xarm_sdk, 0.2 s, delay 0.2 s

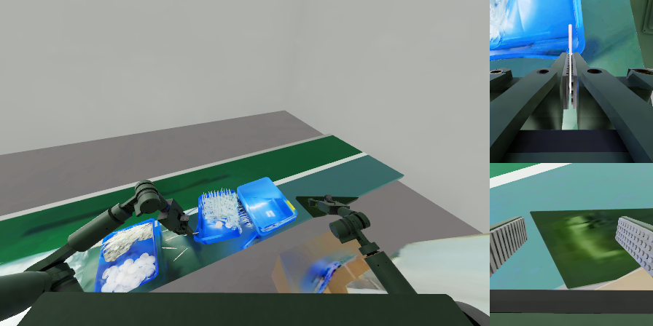R 675 -410 99, 76 1 -66, -2 -100 -4, 85. L 483 268 96, 4 -23 -97, -100 -9 -2, 2. Base. Camera 108 0 835, 78 0 -63, 0 -100 0
right.set_servo_cartesian([674.7, -409.7, 99.3, -176.9, -49.0, -3.2])
right.set_gripper_position(850)
left.set_servo_cartesian([483.0, 267.7, 96.5, -179.0, -13.2, -85.1])
left.set_gripper_position(17)
base.move(0.0, 0.0, 0.0)

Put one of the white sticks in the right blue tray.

right.set_servo_cartesian([674.7, -409.8, 99.4, -176.9, -49.0, -3.2])
left.set_servo_cartesian([499.1, 260.0, 109.8, -178.7, -15.2, -84.4])
left.set_gripper_position(0)
base.move(0.0, 0.0, -0.1)
